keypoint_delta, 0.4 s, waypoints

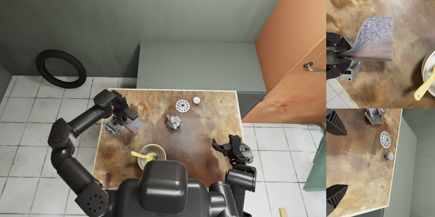R 351 1096 337, -19 58 79, 97 0 23, 94. L -251 1114 437, -7 98 -19, -59 -20 -78, 20. Camera 1242, 1 90 43, 100 -1 0

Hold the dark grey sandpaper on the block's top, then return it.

L445495510503500508486496485
